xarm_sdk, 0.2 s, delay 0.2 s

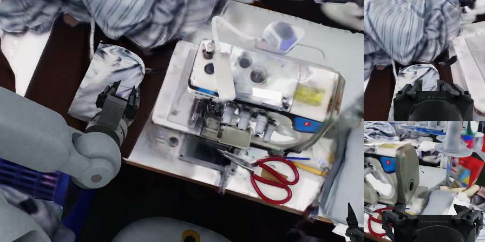R 309 -327 187, 80 25 -55, 29 -96 0, 102. L 417 265 122, 72 12 -69, -3 -98 -21, 32. Camera 120 33 1145, 24 8 -97, 30 -95 0
right.set_servo_cartesian([308.8, -327.4, 187.1, -179.9, -56.9, 17.0])
right.set_gripper_position(850)
left.set_servo_cartesian([417.0, 265.1, 122.1, -163.4, -44.1, -13.7])
left.set_gripper_position(269)

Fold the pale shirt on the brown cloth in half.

left.set_servo_cartesian([381.7, 294.7, 153.1, -174.9, -44.7, -5.6])
left.set_gripper_position(501)
